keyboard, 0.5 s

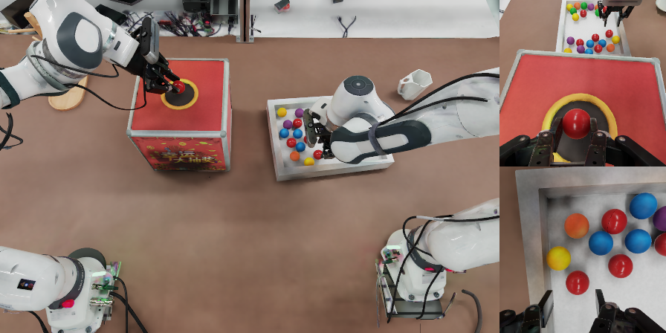R 273 931 458, 0 100 0, -9 0 100, 50. L -205 701 545, 58 82 6, 10 0 -100, 34. Camera 1027, 2 92 38, 100 -2 0

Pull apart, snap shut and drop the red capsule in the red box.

R> x1 L> x34
